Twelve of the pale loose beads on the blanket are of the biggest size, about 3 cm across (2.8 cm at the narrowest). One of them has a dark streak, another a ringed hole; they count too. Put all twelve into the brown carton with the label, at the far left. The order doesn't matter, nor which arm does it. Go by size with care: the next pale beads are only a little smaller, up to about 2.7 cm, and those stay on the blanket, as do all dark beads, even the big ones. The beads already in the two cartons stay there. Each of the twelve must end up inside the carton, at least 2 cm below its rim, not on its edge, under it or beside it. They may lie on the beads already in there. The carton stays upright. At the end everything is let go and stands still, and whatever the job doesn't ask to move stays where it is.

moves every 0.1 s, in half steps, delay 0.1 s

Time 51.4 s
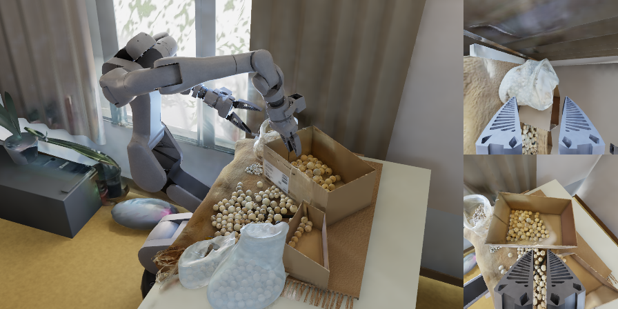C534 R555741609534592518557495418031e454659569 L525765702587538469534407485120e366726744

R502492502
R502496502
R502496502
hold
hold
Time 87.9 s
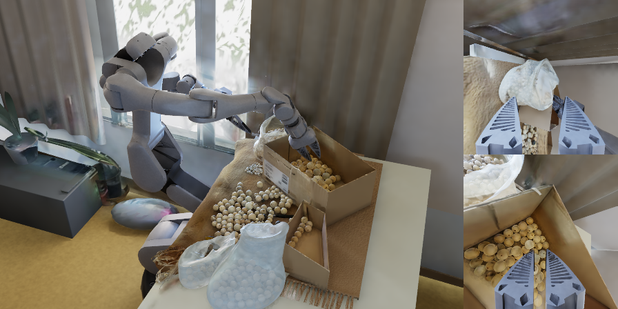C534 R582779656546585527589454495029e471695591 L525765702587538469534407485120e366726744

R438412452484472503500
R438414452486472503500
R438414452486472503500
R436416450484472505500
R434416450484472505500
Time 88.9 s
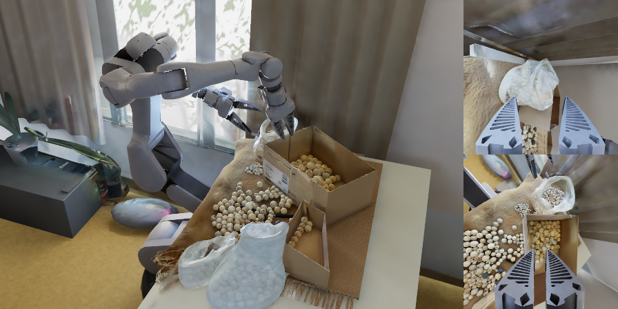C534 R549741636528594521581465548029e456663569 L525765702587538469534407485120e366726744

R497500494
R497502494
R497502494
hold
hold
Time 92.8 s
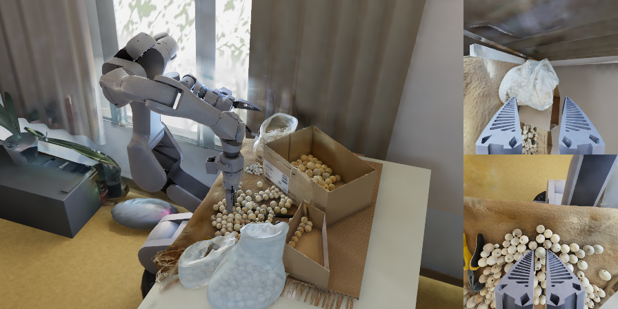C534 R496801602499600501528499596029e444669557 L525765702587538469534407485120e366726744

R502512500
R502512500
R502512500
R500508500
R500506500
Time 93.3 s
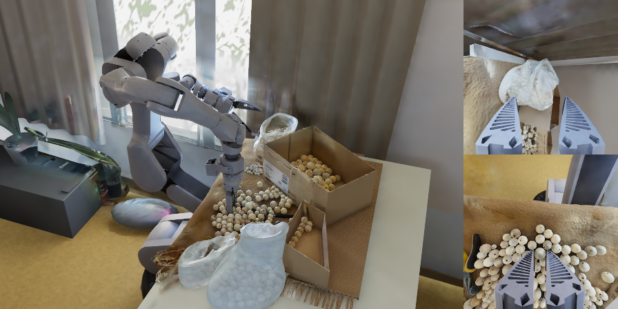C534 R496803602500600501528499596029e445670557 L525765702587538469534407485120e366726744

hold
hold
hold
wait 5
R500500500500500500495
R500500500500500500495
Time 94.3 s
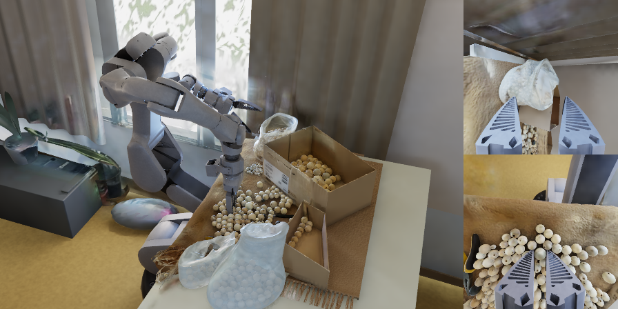C534 R496804602500600501528499596028e445670557 L525765702587538469534407485120e366726744

R500500500500500500494
R500500500500500500494
R500500500500500500495
R500500500500500500495
R500474500500500500507
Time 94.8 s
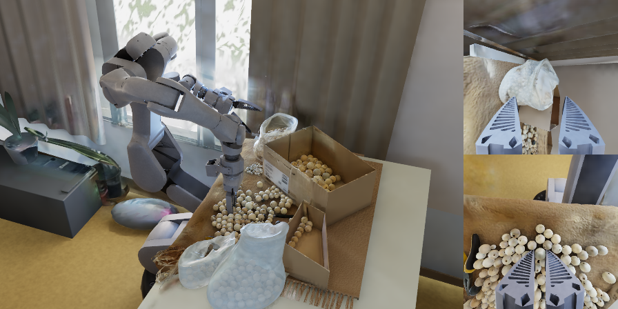C534 R496804602500600501528499596026e445670557 L525765702587538469534407485120e366726744

R500450500
R515420511504508500500
R532402523506516499500
R557402531507520495500
R571412539507520495500
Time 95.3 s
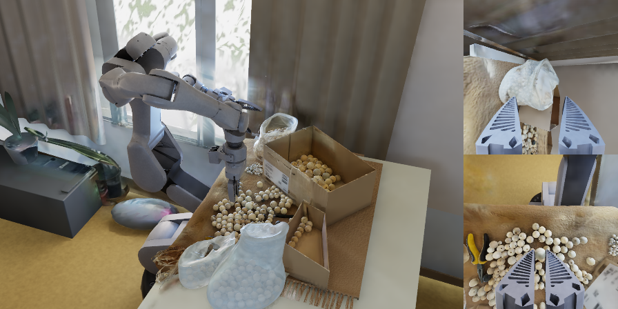C534 R500789606500600503536497593026e443664558 L525765702587538469534407485120e366726744

R576418543507522495500
R578422545505522494500
R580426547505524494500
R580428549507524495500
R580430549507522495500
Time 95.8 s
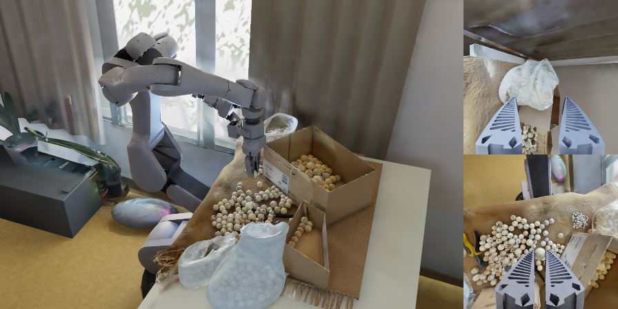C534 R519769617506599509553490584026e449658565 L525765702587538469534407485120e366726744

R580432549507522495500
R578434551508522497500
R578434551508524497500
R572442549506522497500e533488553
R568446548506520497500e531488555
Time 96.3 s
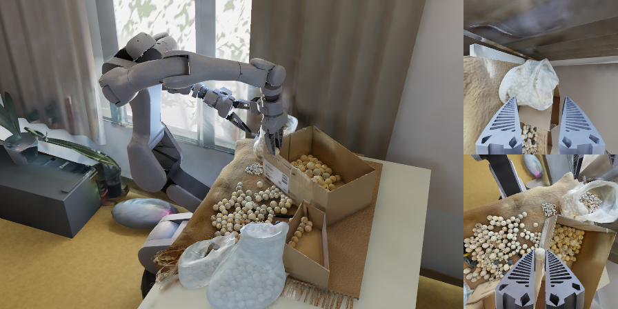C534 R538753628512598513568483572026e457657574 L525765702587538469534407485120e366726744

R540464528502510496500
R511486511
R499494508
R499494508
R499494506
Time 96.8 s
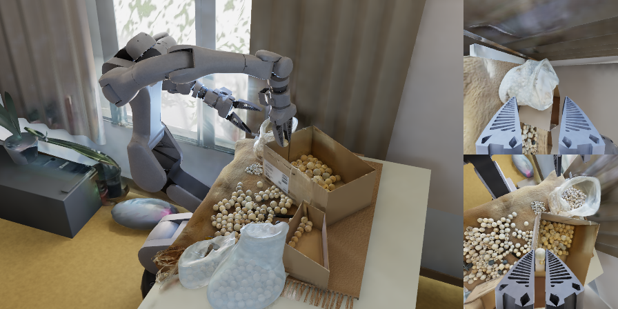C534 R547747633515598513573480565026e461655581 L525765702587538469534407485120e366726744

R499494506
R499494506
R499496506
R500498504
hold
hold
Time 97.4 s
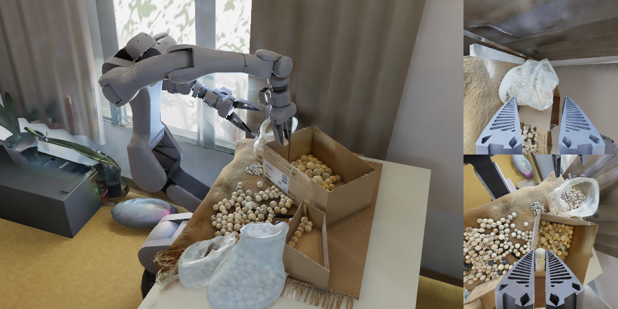C534 R547747634515598514573480565026e461656581 L525765702587538469534407485120e366726744

R509508507502504500500e506510503
R532534525506512499500e519532510
R560570546511524495500e534562519
R579602559515534493500e543588530
R583626558515540493500e545608538
R576636553513542493500e540618544
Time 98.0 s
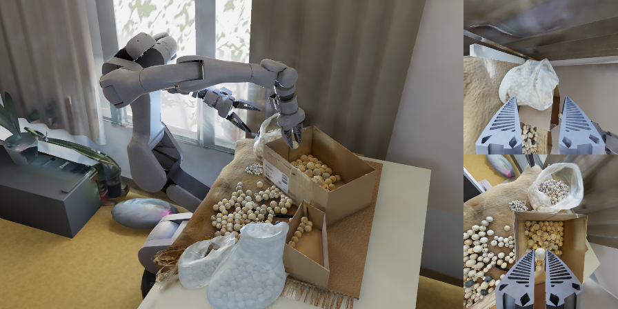C534 R561759645523595520583470548026e467668586 L525765702587538469534407485120e366726744

R558638543511544495500e530618547
R539628530508540499500e520608546
R522606518506532501500e510586539
R509572509502520500500e504556524
R500534502500508500500e501526510
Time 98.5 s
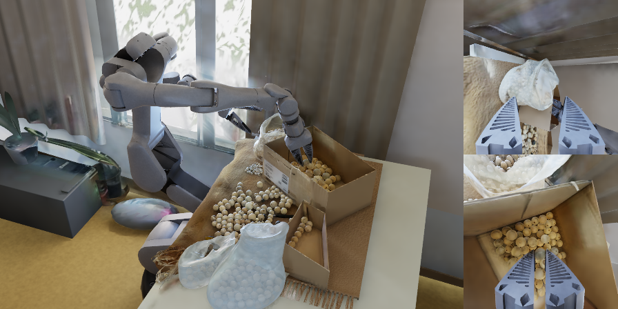C534 R574786654533592518592464515026e473691596 L525765702587538469534407485120e366726744

R500512498
R502504496
R503504494
R503502494
R502502496
hold
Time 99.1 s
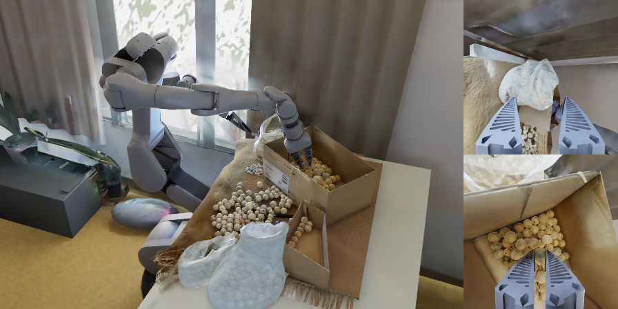C534 R574789654534592518592464513026e473694597 L525765702587538469534407485120e366726744

hold
hold
hold
R500500500500500500514
R500500500500500500505
hold
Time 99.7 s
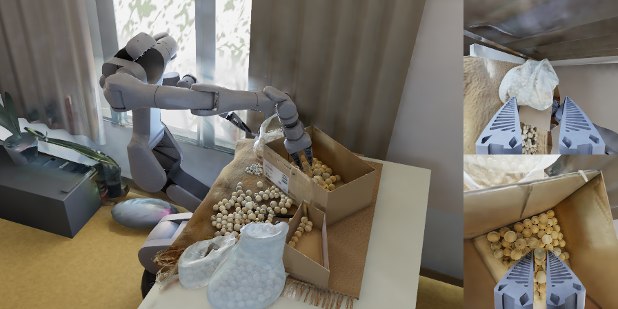C534 R574789654534592518592464513032e473694597 L525765702587538469534407485120e366726744

hold
hold
hold
hold
R492480495
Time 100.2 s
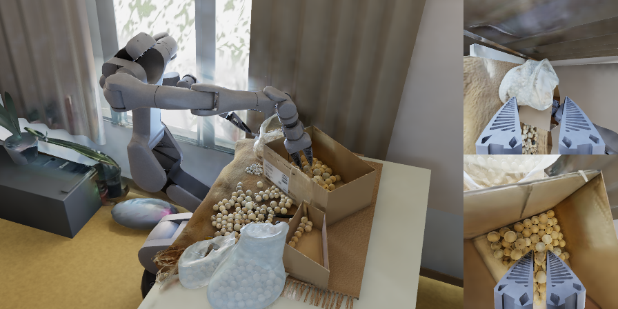C534 R574789654534592518592464513031e473693597 L525765702587538469534407485120e366726744

R485458493
R476428482494508501500
R464412475489518505500
R457406466487522507500
R451410459486522505500
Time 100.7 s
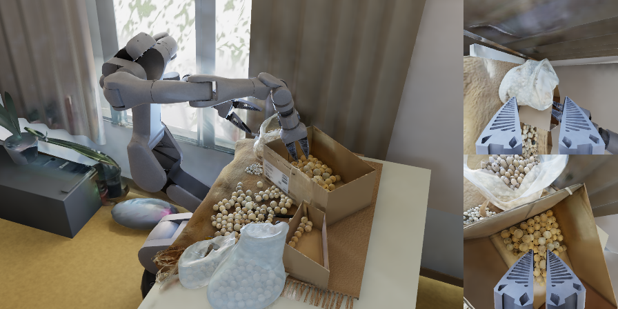C534 R568776650533594510594466508031e473683594 L525765702587538469534407485120e366726744

R446414455486522505500
R440418450485524507500
R441420446485524507500
R438424448485522507500
R440432452488520505500
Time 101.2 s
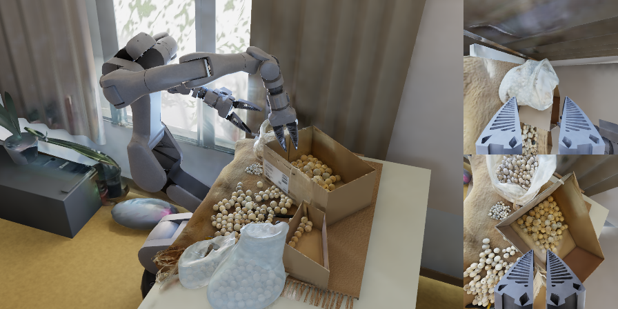C534 R555758639529596493596471494031e470666594 L525765702587538469534407485120e366726744

R444438453489520505500
R466462473494512503500
R489486491
R492500499
R492502499
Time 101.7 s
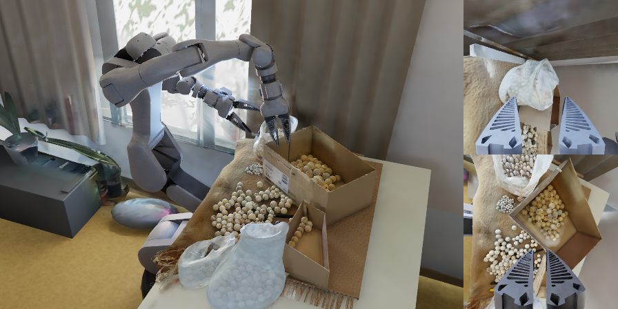C534 R546746631525595483595472485031e467656595 L525765702587538469534407485120e366726744

R492502499
R492504499
R494502497
R496502500
hold
hold
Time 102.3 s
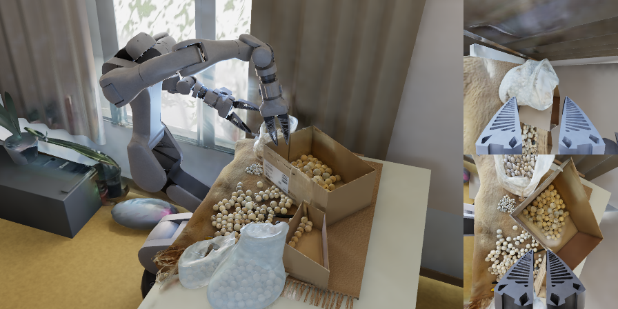C534 R545747631524595483595473485031e467657593 L525765702587538469534407485120e366726744

hold
R511516469e497506484
R530560394496500498500e487522443
R537616317494500495500e471544399
R508668280e451562373
R465690294504498500500e435570372
R432676345510498503500e431564393
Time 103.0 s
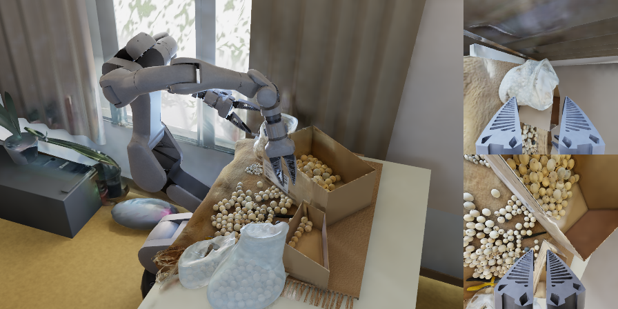C534 R549768597525594478595471485031e462664577 L525765702587538469534407485120e366726744

R440620414510500503500e450544435
R476550474e480520474
R502510500
R506502503
R506500503
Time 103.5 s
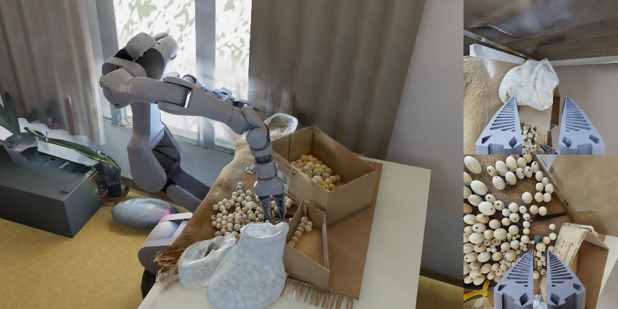C534 R538794575523596483595474483031e452672563 L525765702587538469534407485120e366726744

R506500503
R504500500
hold
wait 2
R504506500
R506514499
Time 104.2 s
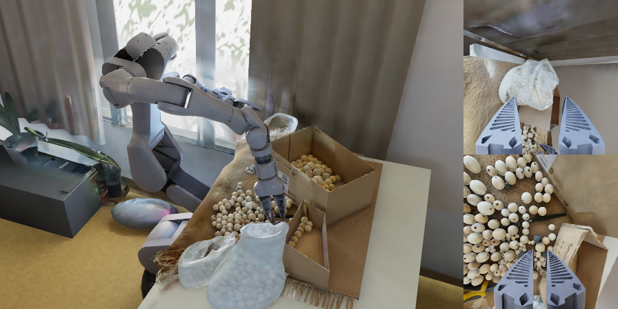C534 R539794575524596483595474484031e452672562 L525765702587538469534407485120e366726744

R506516497
R506516497
R506518497
R506518497
R504510496
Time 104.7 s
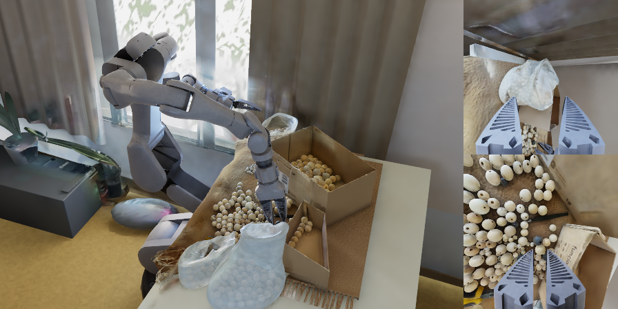C534 R540798575523596483595474484031e453675563 L525765702587538469534407485120e366726744

R504508496
R504510496
R504510496
R504510496
R504510496
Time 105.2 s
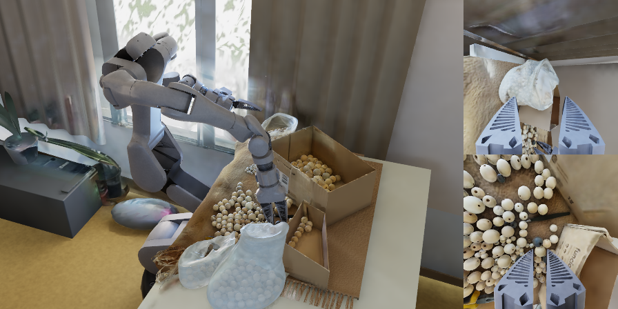C534 R540801574523596483595474484031e454677563 L525765702587538469534407485120e366726744

R504512496
R504508496
hold
hold
hold
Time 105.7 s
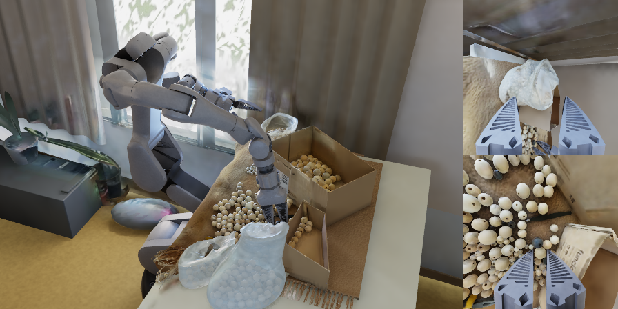C534 R541803574524596483595474484031e454679564 L525765702587538469534407485120e366726744

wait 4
R500500500500500500495
R500500500500500500495
R500500500500500500494
R500500500500500500494
R500500500500500500494
R500500500500500500495
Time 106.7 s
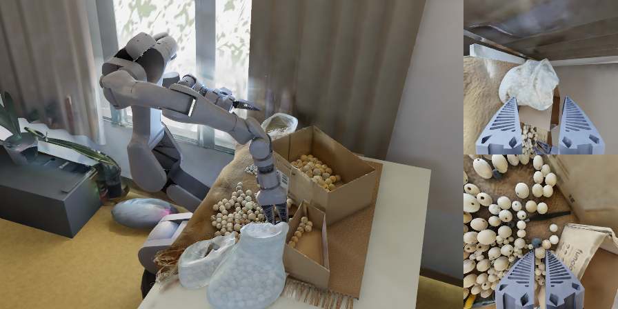C534 R541803574524596483595474484025e454679564 L525765702587538469534407485120e366726744

R500500500500500500507
R493476505
R487452509
R494422520506508499500
R503404530514518497500
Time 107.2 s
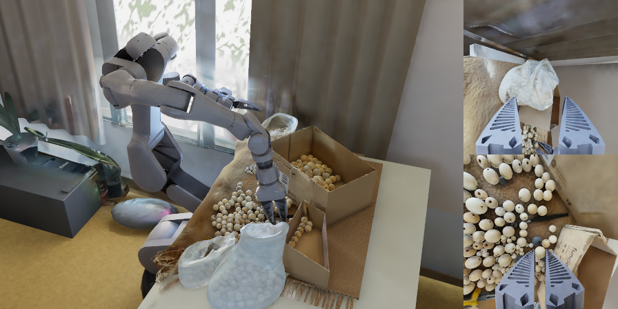C534 R540797576524596483595473484025e453675563 L525765702587538469534407485120e366726744

R526398543518524496500
R538404548520526496500
R548410551522528496500
R550414551522528496500
R553416553522526496500
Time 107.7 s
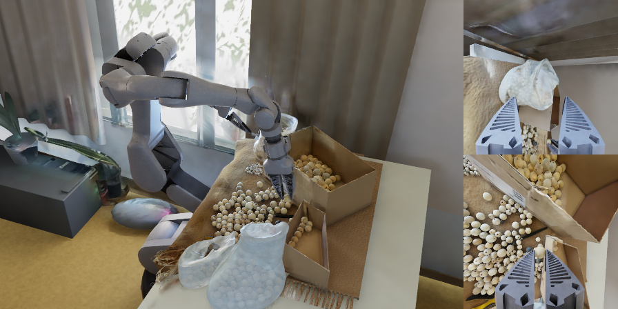C534 R549773587525597495588475460025e454668566 L525765702587538469534407485120e366726744

R553420555522526496500
R555422557522528496500
R553426559522528498500
R549434557520524498500
R547438555520522498500
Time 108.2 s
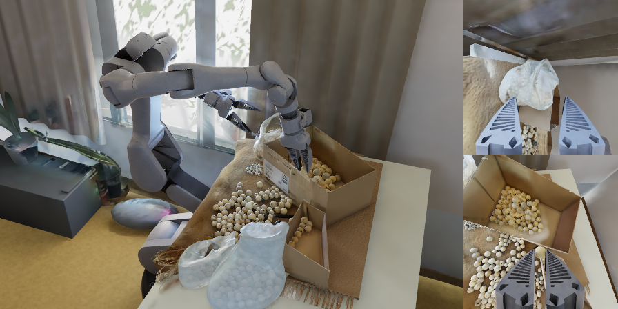C534 R564752601530595507575481436025e461666575 L525765702587538469534407485120e366726744

R525466534512512499500
R505492516504504500500
R493502511
R495500510
R495500510
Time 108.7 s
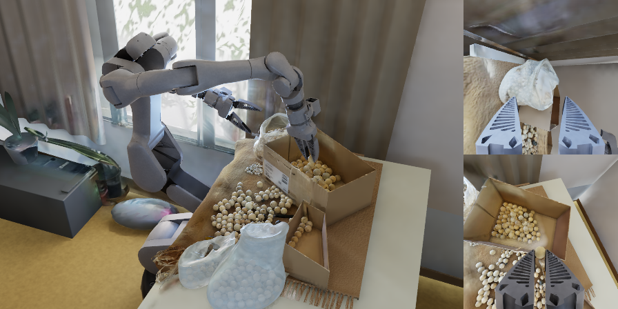C534 R569746605532594511570484430025e465666581 L525765702587538469534407485120e366726744

R495500508
R495500506
R498500504
hold
hold
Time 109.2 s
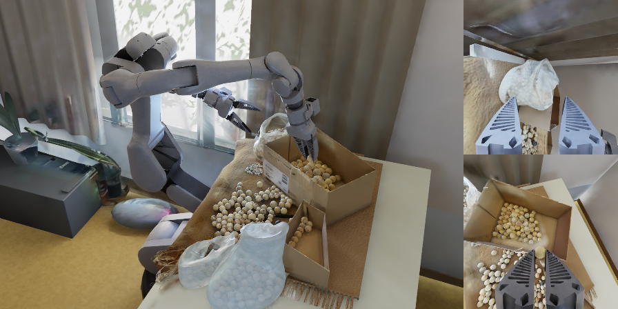C534 R569746606532594511570485430025e466668582 L525765702587538469534407485120e366726744

hold
R507520515e507512509
R524570550504502500500e525538530
R538630594508506499500e539572554
R539670624508508499500e544598572
R524680635508510501500e537606582
R509654625508510501500e523594574
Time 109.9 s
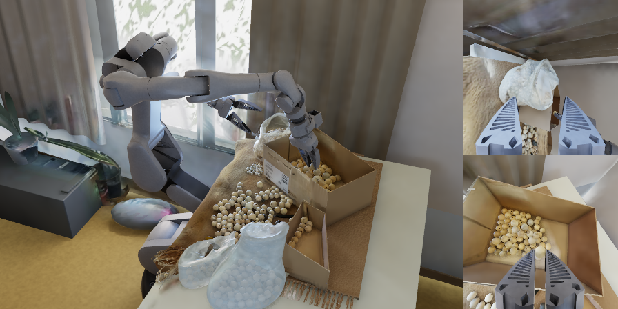C534 R576772626534593515565489425025e472680591 L525765702587538469534407485120e366726744

R500602584504506498500e510562547
R499546534e502528518
R502512504
hold
R504500498
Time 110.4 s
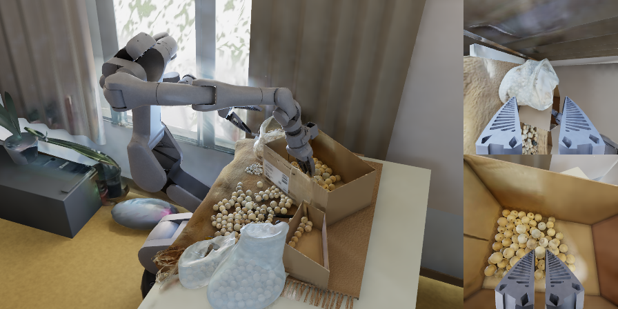C534 R576789640535592517562491422025e474692601 L525765702587538469534407485120e366726744

R504500500
R504500500
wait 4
R502500498500500500514
R500500498500500500506
hold
hold
hold
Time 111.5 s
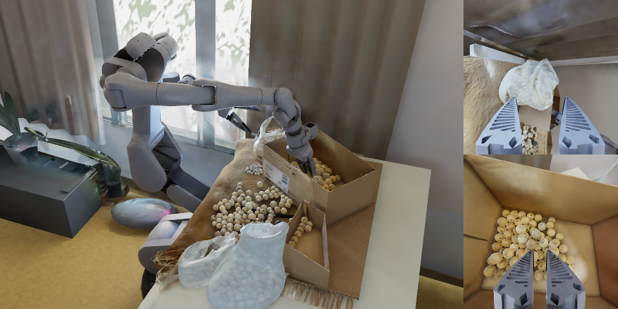C534 R577789640535592517562491422032e474692600 L525765702587538469534407485120e366726744

hold
hold
R492476495
R485454493
R467428487506508505500
R453412482509518507500
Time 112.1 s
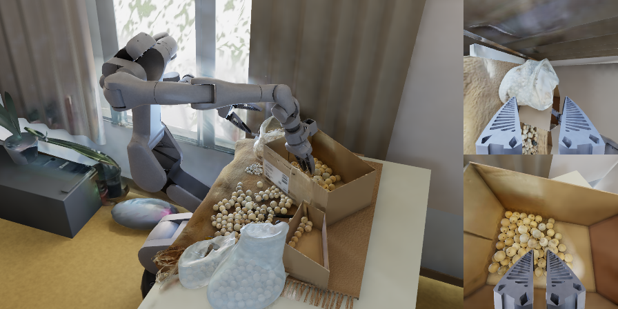C534 R574783640535592517561492422032e473688596 L525765702587538469534407485120e366726744

R446408473511522509500
R438410472511520509500
R436410474511520509500
R434410476513522509500
R434412476513522509500e453432443
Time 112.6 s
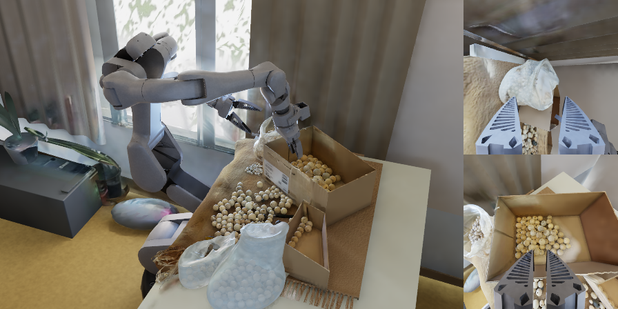C534 R560761636531592522546506411032e467675582 L525765702587538469534407485120e366726744

R434412476511520507500e448424449
R448408479510520505500
R450416479510518505500
R471452485506510503500
R491484493
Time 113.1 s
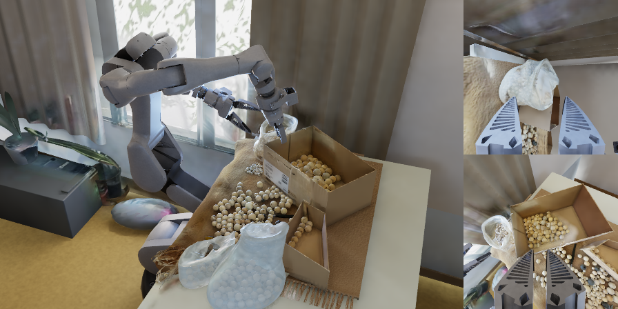C534 R545742633529592526531517406032e456661571 L525765702587538469534407485120e366726744

R494502497
R496502500
hold
hold
hold
hold
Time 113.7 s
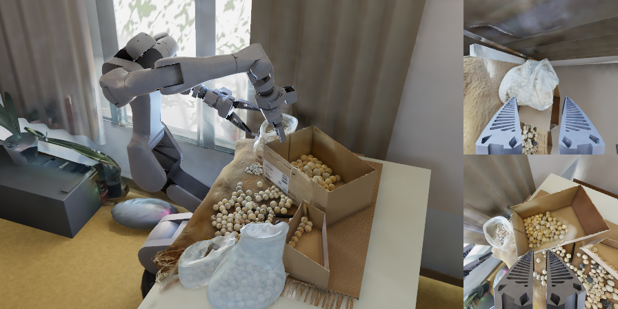C534 R544740632529592527529518406032e454660569 L525765702587538469534407485120e366726744

hold
R497516484498502500500e495502491
R491558439496508502500e477516468
R478610390496514502500e453534442
R452652369498514502500e429550421
R418670386504512504500e411560418
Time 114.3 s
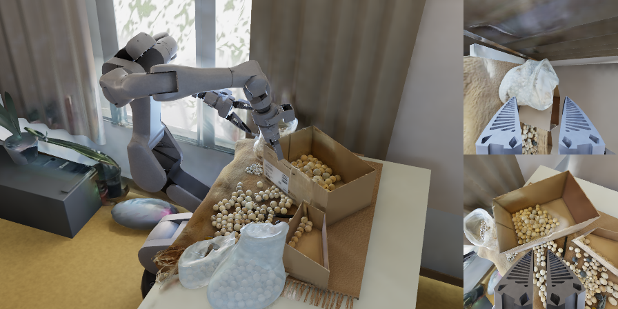C534 R540756616529593522523515404032e448664562 L525765702587538469534407485120e366726744

R392664428512510505500e400564427
R384640471516506503500e401560441
R399602507516502501500e415550460
R436556518514500499500e444532477
R475522512506500499500e475514492
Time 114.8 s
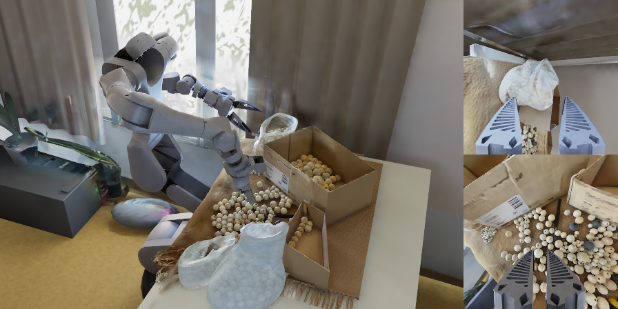C534 R515792603527592528516525404032e427677547 L525765702587538469534407485120e366726744

R498504504
hold
hold
hold
R502508502
R504514504
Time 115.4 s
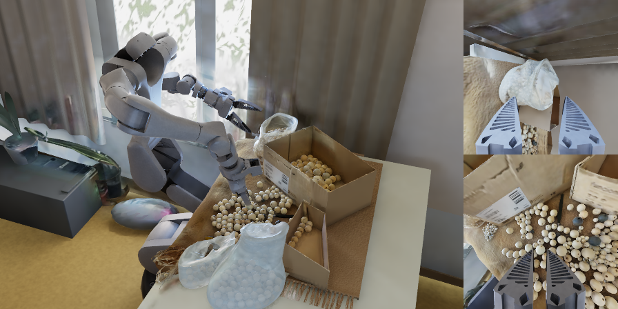C534 R513793604527591530516526405032e424679546 L525765702587538469534407485120e366726744

R506516505
R508518505
R510518503
R510518503
R508510501
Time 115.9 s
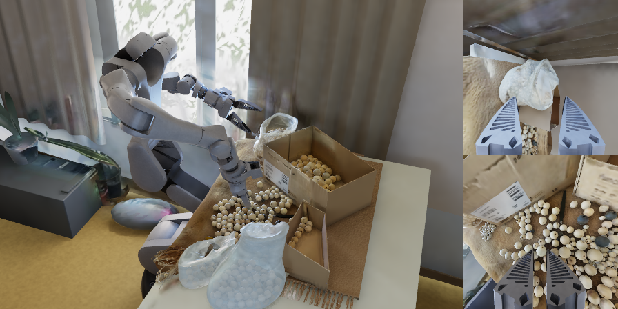C534 R514798606527591530516527405032e426680547 L525765702587538469534407485120e366726744

R508508501
R508510501
R508512501
R508510499
R508510499
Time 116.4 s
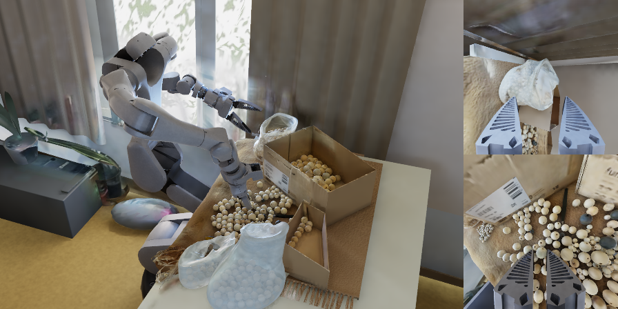C534 R514800607527591530516527405032e428682547 L525765702587538469534407485120e366726744

R508510501
R508508501
R504504500
R504500500
R504498498
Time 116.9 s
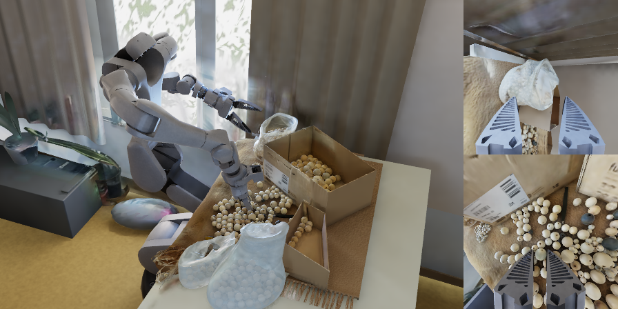C534 R515802607527591530516526405032e429683548 L525765702587538469534407485120e366726744

R504498498
R504498498
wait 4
R500500500500500500495
R500500500502500500495
R500500500502500500494
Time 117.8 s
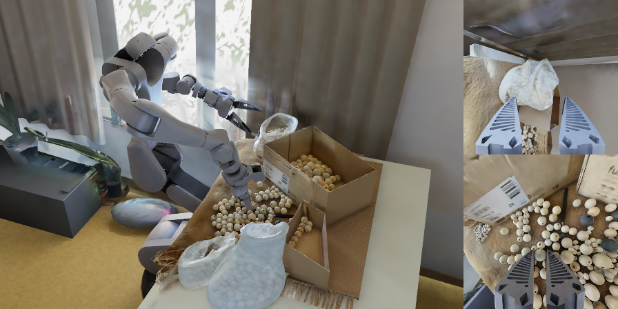C534 R516802607528591530517526405028e429683548 L525765702587538469534407485120e366726744

R500502500500500500494
R498502500500500500494
R498500500500500500495
R498500500500500500495
R493480493500500500507
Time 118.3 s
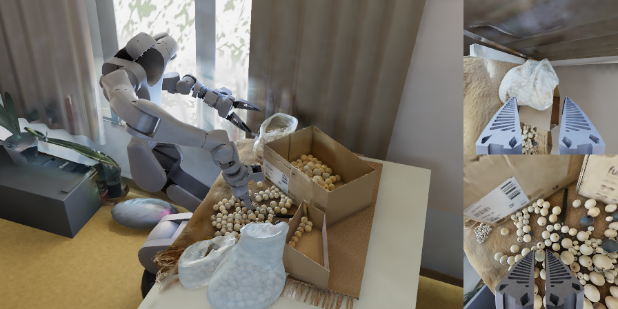C534 R516802607528591530517527405026e429683547 L525765702587538469534407485120e366726744

R487458485
R499428484498498498500
R513410487498498496500
R542406502499498494500
R565410512497496494500
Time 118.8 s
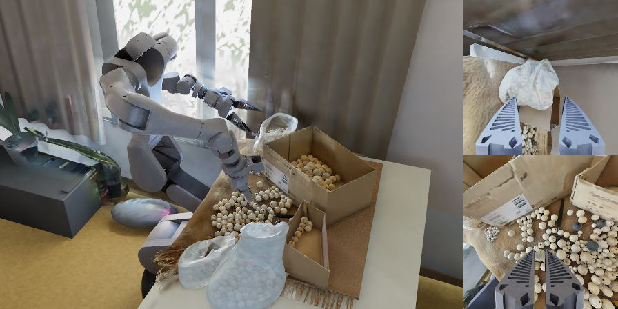C534 R517788604529591530519525405026e426676547 L525765702587538469534407485120e366726744

R577418517497496494500
R578424523497496494500
R580430527497496494500
R580432529497494494500
R580432529499494494500
